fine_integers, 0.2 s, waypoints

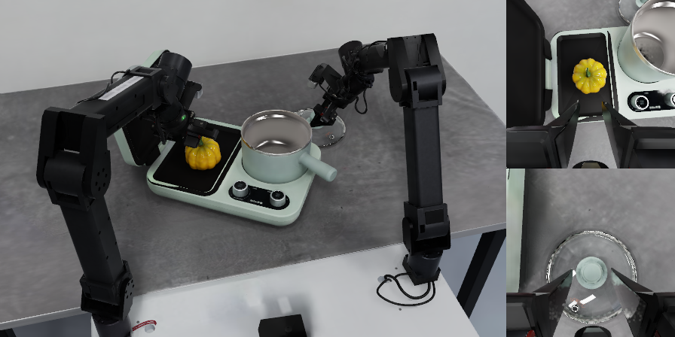R 483 -243 43, 32 42 -85, 78 -63 -1, 55. L 324 106 163, 37 -27 -89, -60 -80 -1, 32. Camera -630 192 963, 71 -17 -68, -23 -97 0
48323,-24341,4293,-25257,-12064,-7191,5534,32418,10609,16254,27692,-9236,6826,3210

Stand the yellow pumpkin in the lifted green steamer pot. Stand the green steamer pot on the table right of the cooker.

47898,-24585,5415,-25242,-12019,-7145,5632,32407,10626,16246,27705,-9231,6807,3179
